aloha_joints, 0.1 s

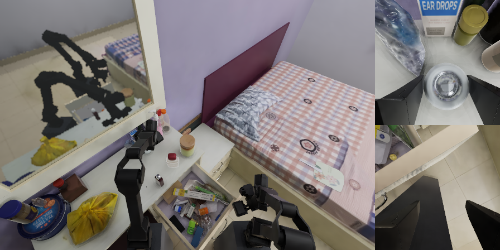R joints -16 74 15 -25 -3 -31, 141 -263 -51, 10 2 -100, 25 -97 1, 56. L joints -2 115 77 -28 -21 -39, 454 279 41, 39 35 -85, 67 -74 0, 47. Camera -97 46 885, 64 -1 -77, -2 -100 0
[-0.032, 2.008, 1.340, -0.486, -0.373, -0.680, 0.55, -0.282, 1.299, 0.257, -0.439, -0.047, -0.533, 0.65]

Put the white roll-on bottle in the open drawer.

[-0.032, 2.008, 1.340, -0.487, -0.373, -0.680, 0.48, -0.282, 1.299, 0.257, -0.439, -0.047, -0.533, 0.65]
